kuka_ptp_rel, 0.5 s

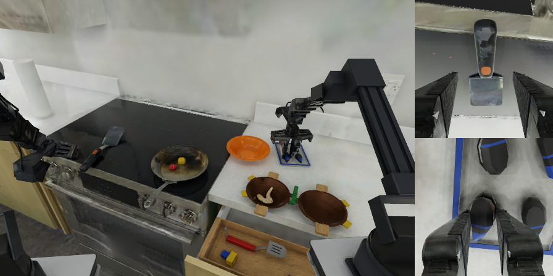R joints -5 61 -30 1 53 -7, 551 -350 19, 8 0 -100, -1 -100 0, 23. L joints 21 39 11 -69 22 -79, 519 421 87, 56 -16 -81, 28 96 1, 53. Camera -186 16 596, 84 -6 -54, -8 -100 0

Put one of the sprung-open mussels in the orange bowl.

R: PTP_REL {A1 6.81, A2 -7.25, A3 3.34, A4 -0.37, A5 -0.96, A6 2.31}
R: GRIP(11.9)
L: GRIP(54.3)
